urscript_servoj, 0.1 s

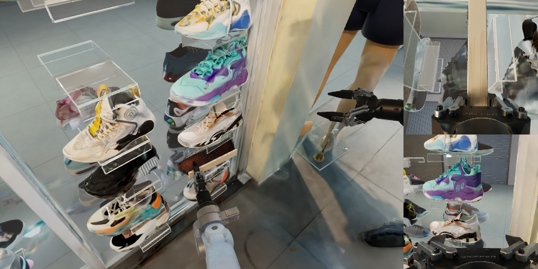R joints -97 62 71 134 40 -34 -24, 418 -324 748, 92 28 -28, 29 -96 -1, 103. L joints 30 -89 25 -34 54 7 -35, 667 -74 424, 91 -42 -3, -3 0 -100, 33. Camera 212 261 1159, 55 -45 -71, -63 -78 0
servoj([-1.6867, 1.0829, 1.2389, 2.3380, 0.7038, -0.5924, -0.4275]) # right
rq_move(0) # right
servoj([0.5295, -1.5554, 0.4443, -0.5978, 0.9500, 0.1197, -0.6119]) # left
rq_move(174) # left

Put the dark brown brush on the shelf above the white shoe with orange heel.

servoj([0.5254, -1.5624, 0.4444, -0.5742, 0.9488, 0.1125, -0.6197]) # left
rq_move(255) # left
